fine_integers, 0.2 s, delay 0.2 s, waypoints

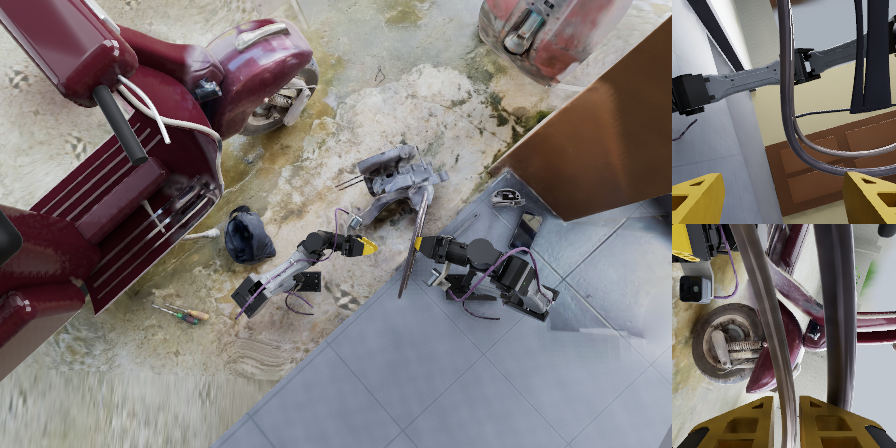R 105 -93 533, 29 90 -33, -11 37 92, 8. L 107 28 300, -19 -97 15, -18 18 97, 55. Camera 0 6 1558, 15 11 -98, 1 -99 -11
10452,-9272,53286,1089,23321,16039,784,10678,2769,30009,13919,-2932,153,5475

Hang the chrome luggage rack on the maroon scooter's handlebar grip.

9493,-8416,52697,309,23746,16278,0,10499,2488,30491,13511,-2930,366,5542
